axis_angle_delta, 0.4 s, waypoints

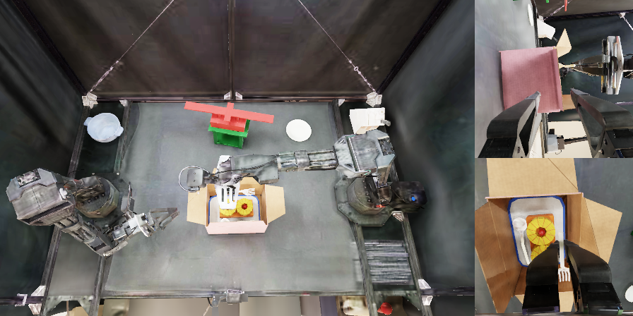R -21 30 171, 7 18 -98, 100 1 7, 4. L -70 185 116, 48 -88 -3, -1 -5 100, 39. Camera -308 4 1033, 42 -2 -91, -2 -100 1

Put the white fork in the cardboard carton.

right position: 0.4 -0.2 -1.2; rotation: 0.44 0.31 -0.84 1.6; gripper: 0.0
left position: 1.4 -0.8 0.2; rotation: 0.10 -0.79 0.61 0.3; gripper: 3.5
